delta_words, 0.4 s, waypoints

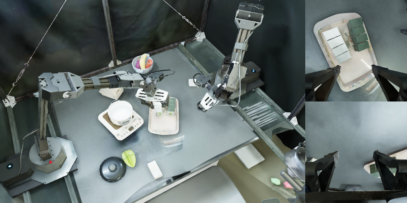R 244 939 736, -31 89 34, -70 3 -72, 62. L 32 911 695, 39 91 11, 86 -32 -40, 62. Camera 1005, 0 78 63, 100 0 0

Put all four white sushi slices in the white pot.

L right 8 down 16 away 42 tipnear 9 ccw 15 tipleft 14
